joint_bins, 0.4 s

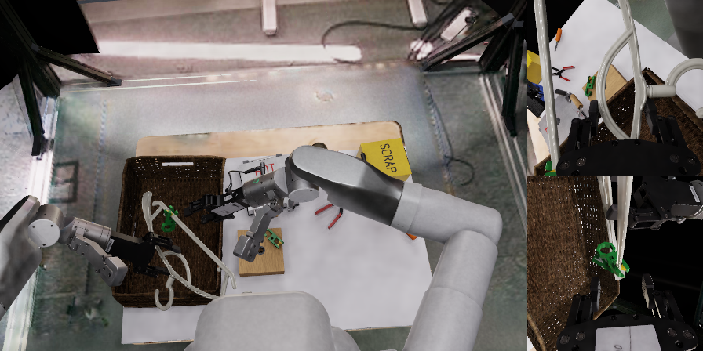R joints 74 32 -84 -99 -9 -25 33, 362 127 280, -6 84 -54, 7 54 84, 45. L joints -90 79 114 -98 -37 -52 -64, 280 201 236, -21 -83 -51, -70 49 -51, 48. Camera 14 -5 1238, 41 -1 -91, -7 -100 -2

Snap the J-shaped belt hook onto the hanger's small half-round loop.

137 130 127 148 128 97 138 166 128 128 128 128 128 128 128 33
